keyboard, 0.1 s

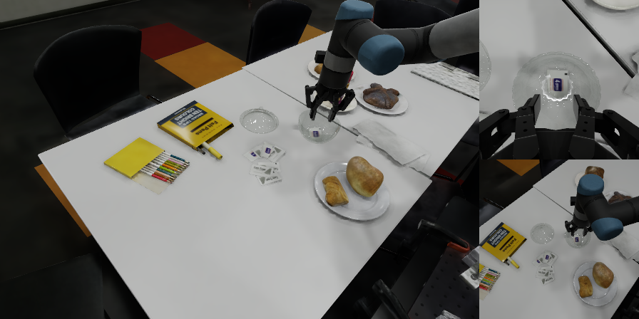R 277 527 724, 0 100 -1, 100 0 -4, 42. Camera 608, 5 71 71, 100 -7 0

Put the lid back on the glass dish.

-
